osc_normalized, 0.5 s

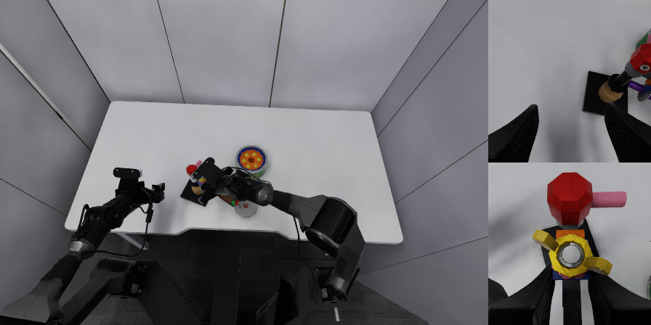R 282 91 130, 36 49 -79, 81 -58 1, 29. L 251 259 170, 68 -18 -71, -12 -98 13, 61. Camera -89 -22 936, 50 -1 -87, 2 -100 2

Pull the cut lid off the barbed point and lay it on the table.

[-0.002, -0.006, -0.025, 0.000, 0.000, 0.000, 1.00, 0.000, 0.000, 0.000, 0.000, 0.000, 0.000, -0.20]
